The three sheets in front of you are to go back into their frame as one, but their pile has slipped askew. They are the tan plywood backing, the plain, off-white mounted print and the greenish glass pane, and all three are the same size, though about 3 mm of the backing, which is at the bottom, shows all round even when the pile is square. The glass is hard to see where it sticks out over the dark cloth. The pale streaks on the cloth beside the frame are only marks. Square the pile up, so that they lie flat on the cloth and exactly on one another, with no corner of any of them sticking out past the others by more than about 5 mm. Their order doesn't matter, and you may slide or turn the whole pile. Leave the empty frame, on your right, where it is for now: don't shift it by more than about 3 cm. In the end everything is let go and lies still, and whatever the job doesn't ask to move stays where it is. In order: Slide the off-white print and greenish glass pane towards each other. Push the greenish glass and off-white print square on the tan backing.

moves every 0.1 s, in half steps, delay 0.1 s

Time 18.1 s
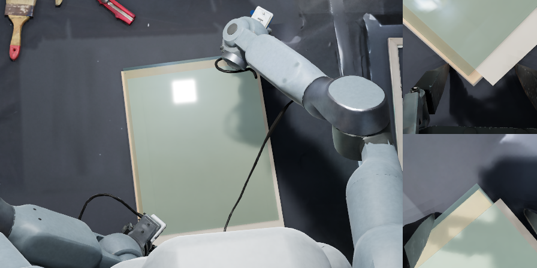C580 R528866367507599513586501450095e564735299 L466864253511599514577500437071e395728265

R495502492
R495502492
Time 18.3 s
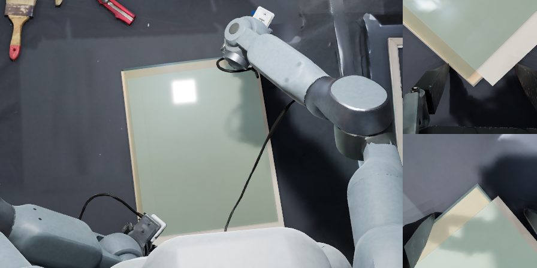C580 R528866366507599513586501450095e564735299 L466864253511599514577500437071e395728265

R495502492
R495502494
R495502494
R495502494
R495502494
R495502494498500500493
R494502496498498500493
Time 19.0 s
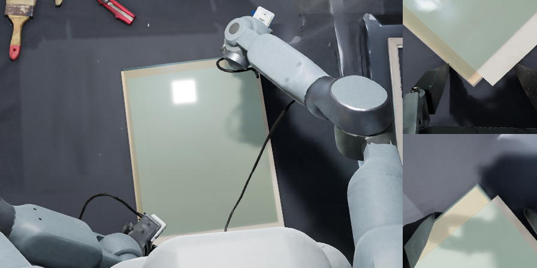C580 R527866366507599512586501450094e564735299 L466864253511599514577500437071e395728265

R495500494498498502487
R495500492498496502490 L498500502500498502500
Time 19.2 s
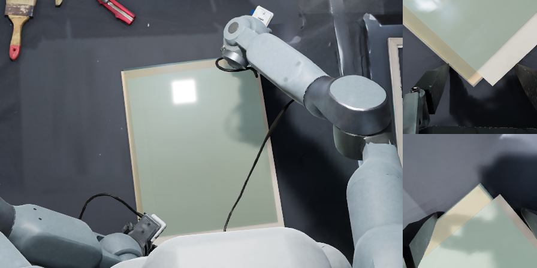C580 R527866366506599512587501450088e564735299 L466864253511599514577500437071e395728265

R497500494498496502481 L496498504500496502489
R496498498496496500485 L494496503500496500489
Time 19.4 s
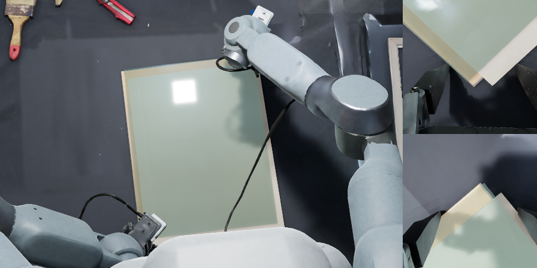C580 R527865366505599511587501451080e564735299 L466864253510599513578501438069e395728265

R496498502496500502475 L492496505502496500481
R494498505498502502481 L487498507502496500486
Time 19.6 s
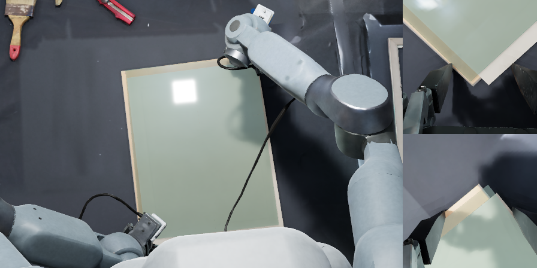C580 R527865366506599510587500451069e564734300 L465864254510599514579501439060e395728265

R498498506498506502475 L488498505500494500479
R498498504498506502481 L488500505500494500484
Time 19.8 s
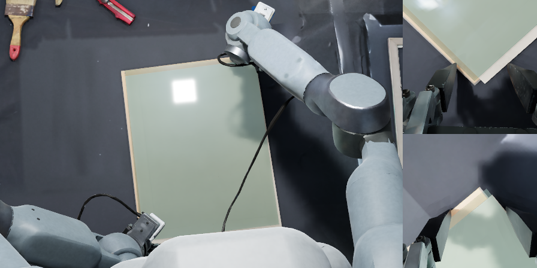C580 R527865367505599510587500450057e563734300 L465864254510599514580500440051e394728265

R500500502498512504476 L490500503500496500479
R500502502496516504482 L492502503500500500485
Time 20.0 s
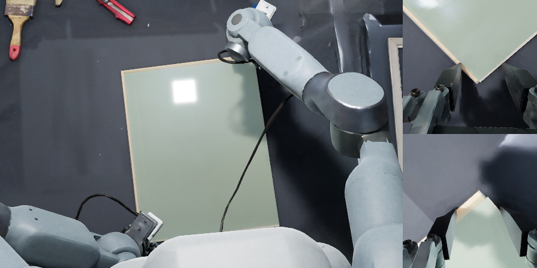C580 R528864368505600509584501446042e562734300 L464863254510599514581500441041e393727264

R502502502496518502478 L490502501500504502479
R500500500500500500500 L500500500500500500500
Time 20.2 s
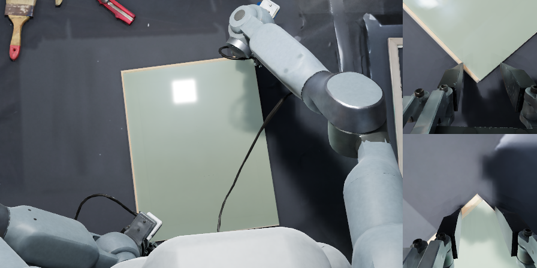C580 R529864369505600508582500443034e561734300 L464863254510599513580500440039e393727264

R500500500500500500505 L500500500500500500504
R494500496500500502509 L500498500
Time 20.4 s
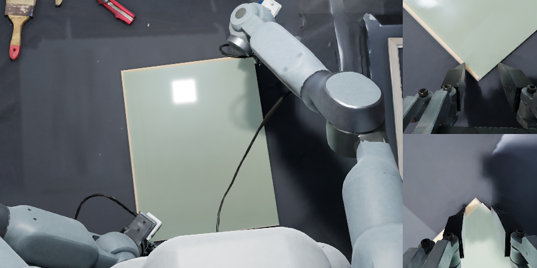C580 R530864369505599508582500443030e561734300 L463863254509599513580500441036e393727264

R494500496498502500508
hold
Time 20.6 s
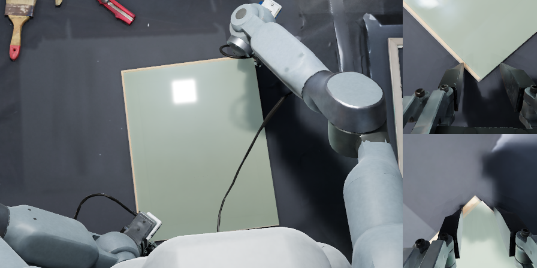C580 R529864369505600508582500443037e561734300 L463863254509599514580501440041e393727264

hold
hold
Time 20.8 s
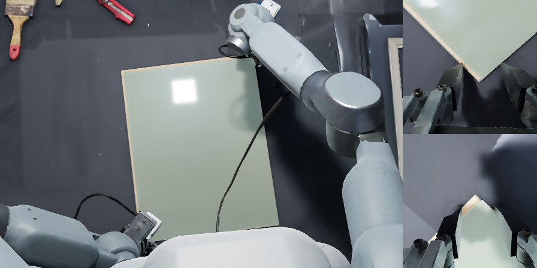C580 R529864369505600507582500442038e561734300 L463863254509599514580501440042e393727264

hold
hold
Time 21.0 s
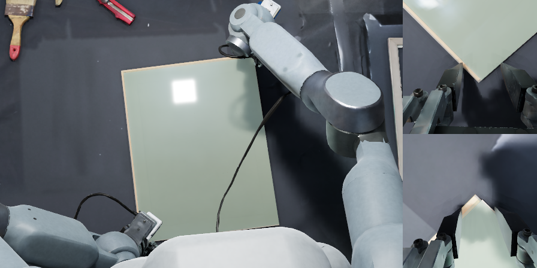C580 R529864369505600507582500442038e561734300 L464863254510599514580500440042e393727264

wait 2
R500500504 L496502496
R499500508 L492502495
